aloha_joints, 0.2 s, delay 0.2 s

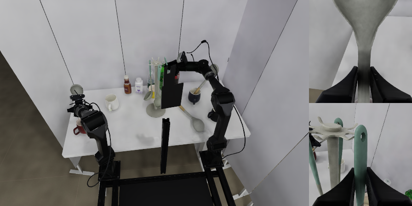R joints 5 97 -93 76 59 -94, 424 -82 362, 42 89 -19, 91 -39 15, 14. L joints 33 80 -44 -59 12 74, 352 481 138, 73 27 -63, 23 -96 -14, 18. Camera -544 105 1044, 69 -8 -71, -12 -99 0
[0.579, 1.402, -0.771, -1.033, 0.202, 1.293, 0.18, 0.093, 1.699, -1.629, 1.319, 1.028, -1.632, 0.14]

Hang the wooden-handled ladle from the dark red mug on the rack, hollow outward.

[0.579, 1.401, -0.782, -1.046, 0.214, 1.306, 0.00, 0.095, 1.694, -1.626, 1.321, 1.022, -1.634, 0.00]
